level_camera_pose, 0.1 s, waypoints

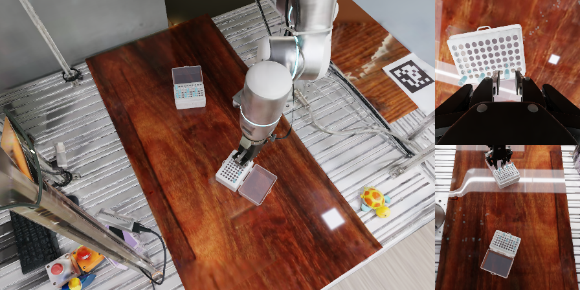R 119 910 400, 0 100 0, 69 0 72, 23. Camera 1001, 2 89 45, 100 -2 0
R530728350500600500569500572023

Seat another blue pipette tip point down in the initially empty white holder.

R530731351501600501569499573022
